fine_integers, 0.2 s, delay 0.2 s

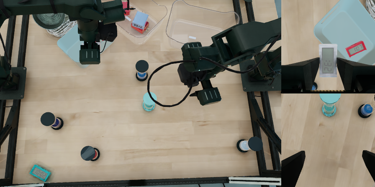R -69 -170 172, -7 33 -94, 97 23 1, 79. L 83 144 135, -2 10 -99, 100 3 -1, 33. Camera -308 -4 909, 27 -2 -96, -4 -100 1
-6853,-17013,17212,-17746,-22406,-3174,7911,8296,14382,13518,-21304,-21930,-949,3300

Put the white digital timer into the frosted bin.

-6863,-17025,17212,-17737,-22408,-3172,7934,13111,18227,15713,-21864,-21678,-1166,0
